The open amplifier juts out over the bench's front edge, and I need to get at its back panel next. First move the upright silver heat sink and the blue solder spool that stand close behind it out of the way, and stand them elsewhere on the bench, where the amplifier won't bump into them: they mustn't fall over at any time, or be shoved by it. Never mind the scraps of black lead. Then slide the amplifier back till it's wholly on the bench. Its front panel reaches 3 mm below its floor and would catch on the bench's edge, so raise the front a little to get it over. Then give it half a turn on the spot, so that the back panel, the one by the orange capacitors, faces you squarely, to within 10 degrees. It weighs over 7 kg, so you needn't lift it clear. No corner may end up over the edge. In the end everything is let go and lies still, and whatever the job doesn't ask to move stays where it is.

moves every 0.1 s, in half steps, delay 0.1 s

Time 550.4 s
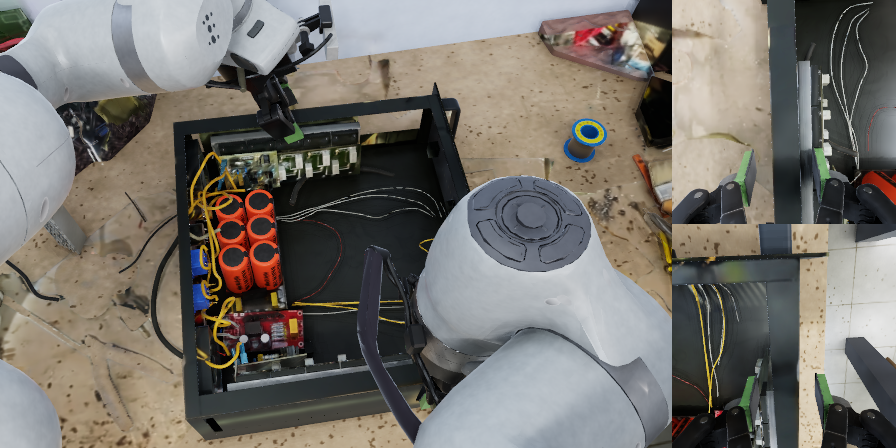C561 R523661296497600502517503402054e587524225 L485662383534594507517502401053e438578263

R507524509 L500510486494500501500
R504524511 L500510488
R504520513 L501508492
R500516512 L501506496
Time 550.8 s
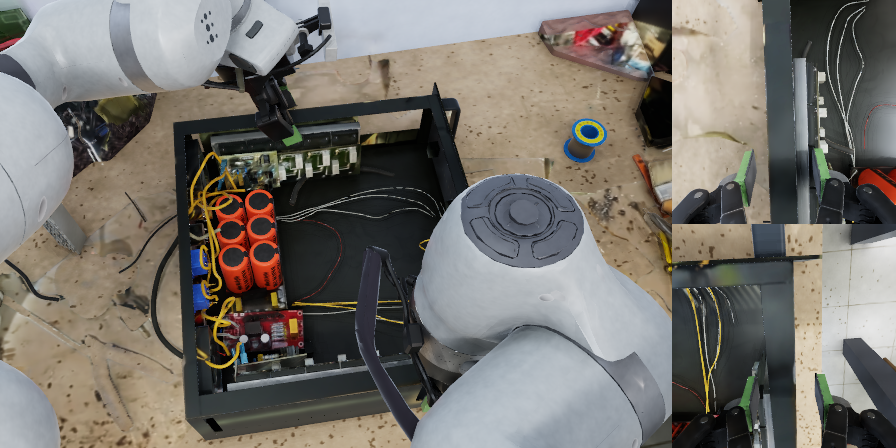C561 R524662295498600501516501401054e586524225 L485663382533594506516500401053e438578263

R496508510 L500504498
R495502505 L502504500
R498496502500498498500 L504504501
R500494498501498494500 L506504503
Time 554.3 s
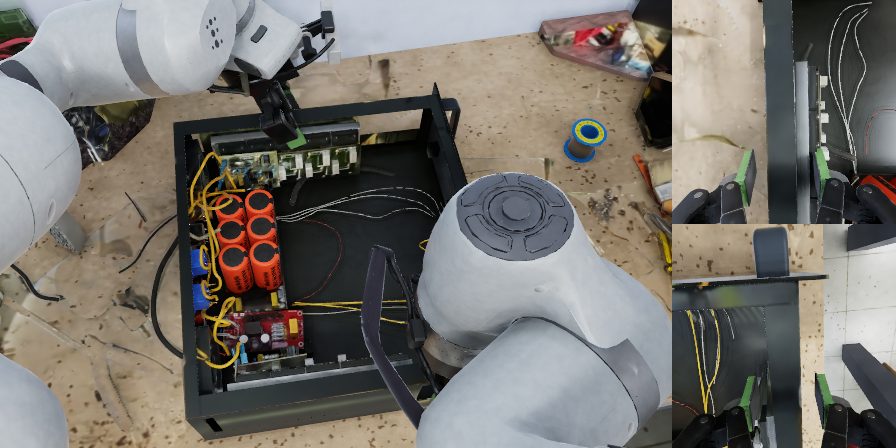C561 R527665296501600500515500401054e586524228 L486664382534594506517500402053e439579263

R504498501
hold
L496500497
L496500497
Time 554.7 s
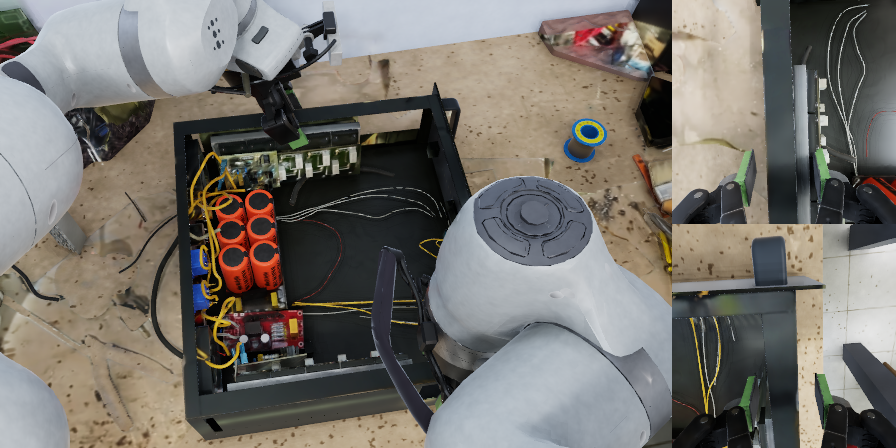C561 R528664296500600500515500401054e586524227 L487665382535594506516500401053e439579263

L496500497
hold
hold
hold
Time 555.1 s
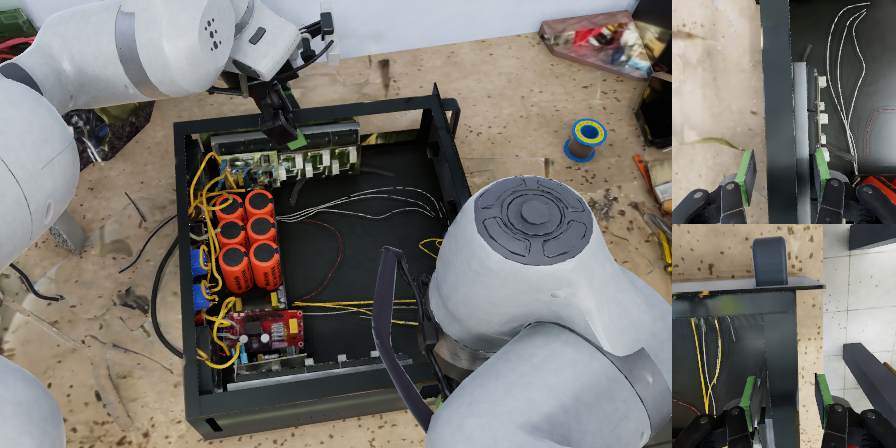C561 R528664296500600500515500401054e586524227 L487665382535594506516500401053e438579263

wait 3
R498502500500500500460 L500498498500500502460
R498502500500500500460 L500498498500500502460
R498502500500500500460 L500498498500500502460
R498502500500500500465 L498496502502498500463
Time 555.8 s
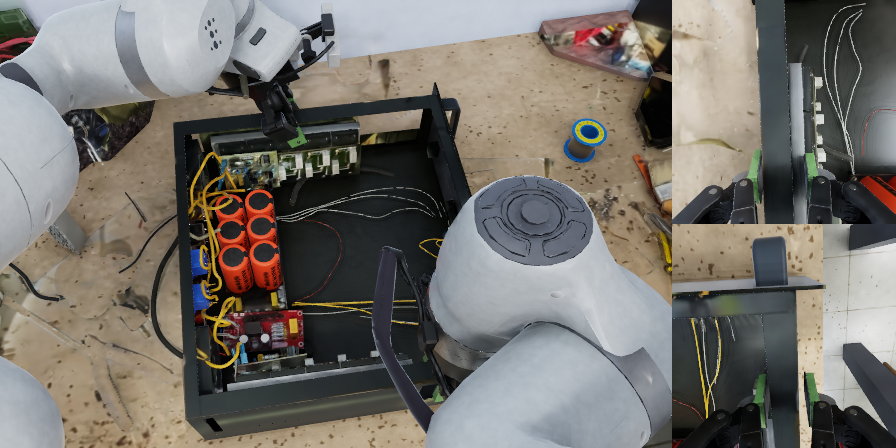C561 R528664297500600501515501401030e586524227 L487665381535594505516499401037e438579263

R498504498498500500475 L497496504504498501463
R498502498498500500475 L497498504504498501463
R498502498498500500475 L497498504
R498504498 L497498504
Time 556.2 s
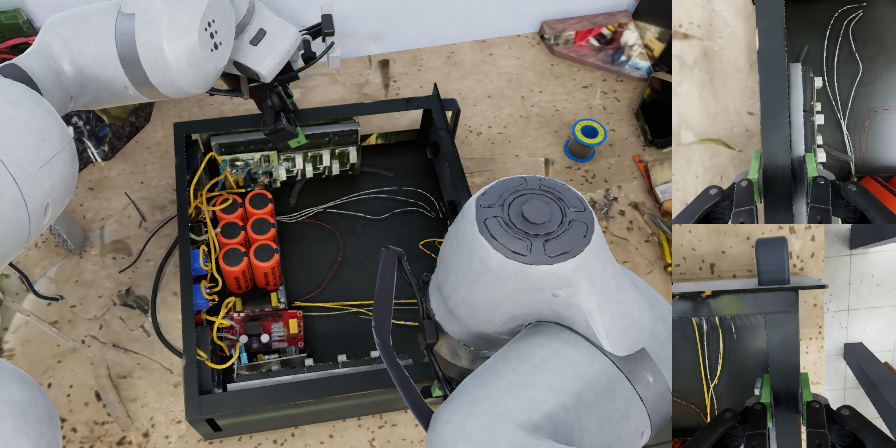C561 R528664297499600501515501401025e586524227 L487665381535594505516499401037e438579263

L497498504
L497498504
L497498504
L497498504
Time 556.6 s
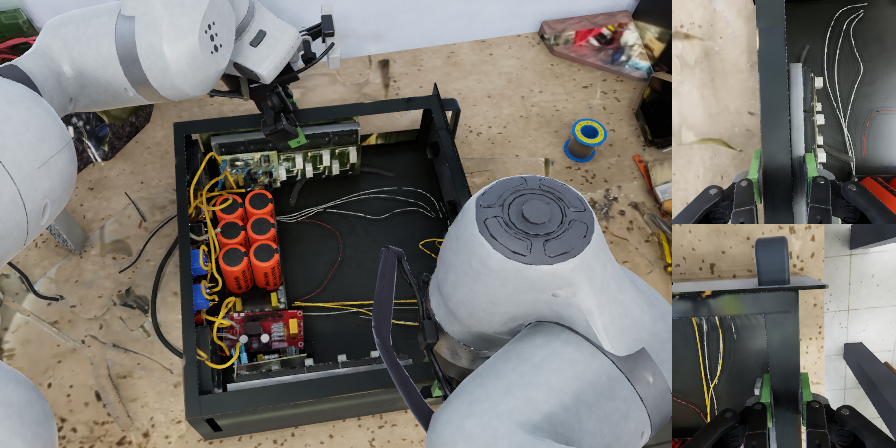C561 R528664297499600501515501401025e586524227 L487665381535593506516500401037e438578263

L497498504
L497498504
L497498504
L497498504
L497498504
L497498504
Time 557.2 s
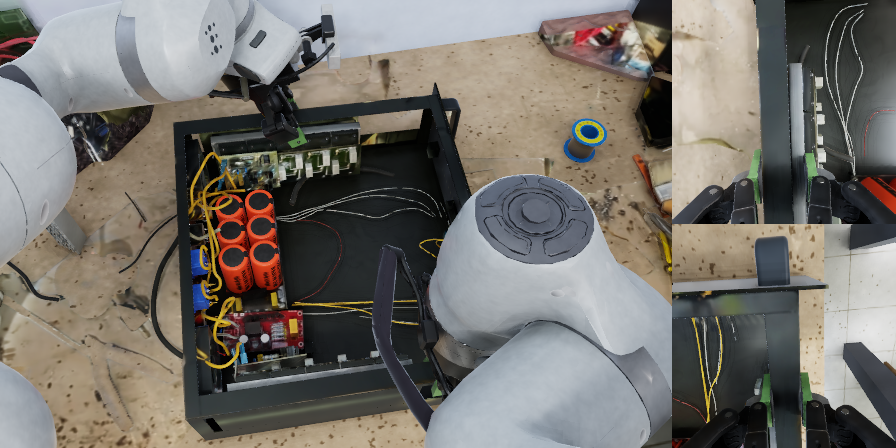C561 R528664297499600500515501401025e586524227 L487665381535593506516500401037e438578263

L498498502
L498498502
L498498502
L498498502
L498498502
L498498502
R498498502 L500490502500498502490
R495492505500498500490 L502484500
R495488507 L504478503
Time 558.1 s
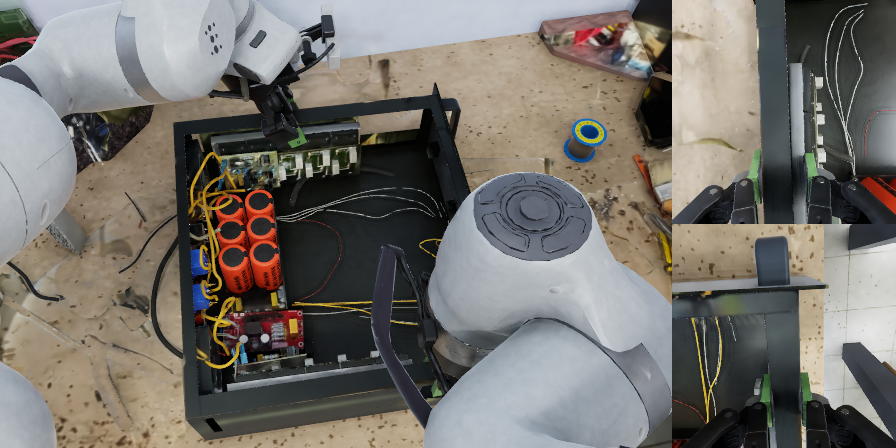C561 R528664297500600500515500401025e586524227 L487665381535593506516500401037e438578263

R492484509504498501490 L504472503
R494480513 L503466505502498502490
R496474515506498501490 L503458507
R497470518508498501490 L501452508
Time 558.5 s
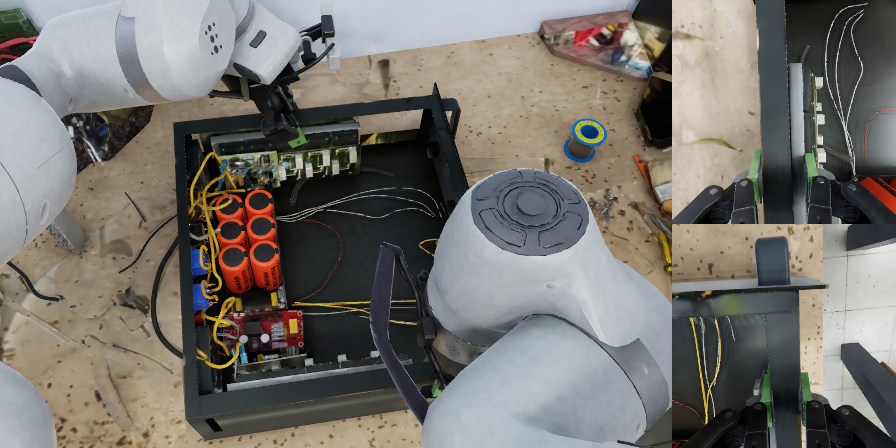C561 R528664297500600499516499401025e586524228 L487665381535594506516500401037e438578263

R499466520508498501490 L500446510
R499462522508498501490 L498440510
R500458524510498502490 L498434512504498503490
R502452527510500502490 L498428514
R503448529512500502490 L496422515504496503490
R503444531512500502490 L495416517506496503490
R505440533512500502490 L493410517506496503490
R506436535514500502490 L493404519506496503490
R508430538514500502490 L493398521506496501490
R510432538514500502490 L491398521506496501490
R512432536514500500490 L487398520506496503490
R514432537514500500490 L485400520506496503490
R516432537514500500490 L483400520506496503490
R518432537514500500490 L483400520506496503490
R520432538514500500490 L481400517506496503490
R522432540514500500490 L481400517506496503490
R524432540514500500490 L481400517506496503490
R526432541514500500490 L479400515506496503490
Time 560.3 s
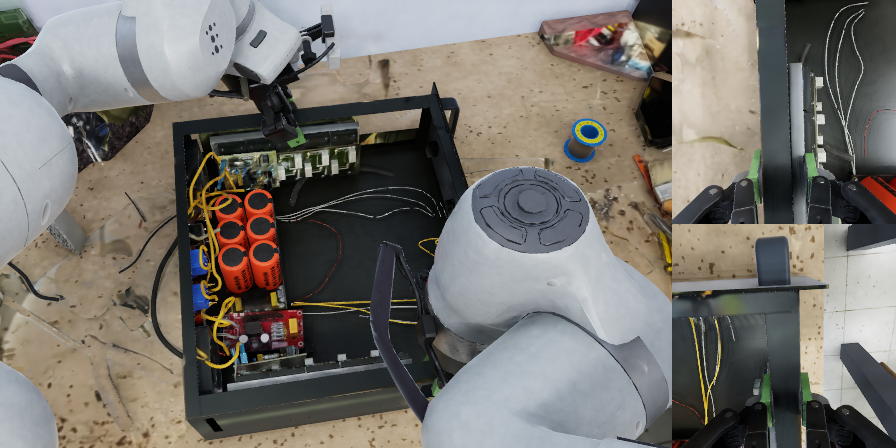C561 R528664297500600499516499401025e586524228 L486665381534594506517500401037e438578263

R526432539514500500490 L479400515506496501490
R528432539514498500490 L480400513506496501490
R530432539514498500490 L480400511506494501490
R530432539514498500490 L480400511506494501490
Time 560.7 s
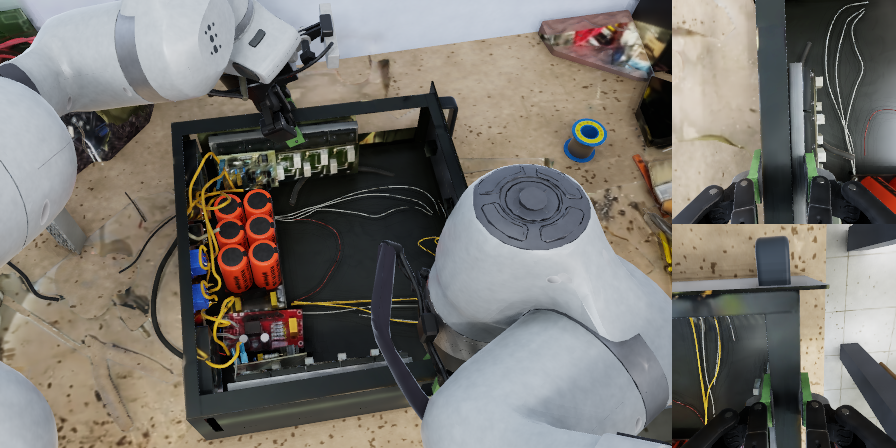C561 R528664297500600499517499401025e586524228 L486665381534594506517501401037e438577263

R532432540514498500490 L480400509506494501490
R532432540514498500490 L480400509506494501490
R534434540514498500490 L479400507504492501490
R534434540514498498490 L479400507504492501490
